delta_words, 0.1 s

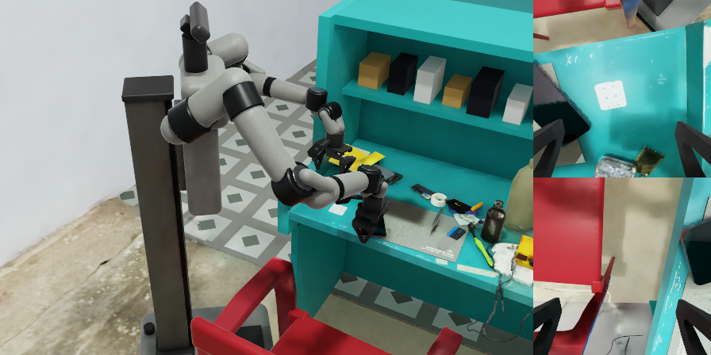R 297 1157 1418, -1 100 0, 47 0 88, 89. L 199 1097 1638, -8 98 -16, -76 4 65, 89. Base. Camera 1248, 0 56 83, 100 0 0

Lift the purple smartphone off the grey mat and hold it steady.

R right 0 close 1 L right 26 down 21 near 4 tipnear 1 ccw 9 tipleft 1 B500500500
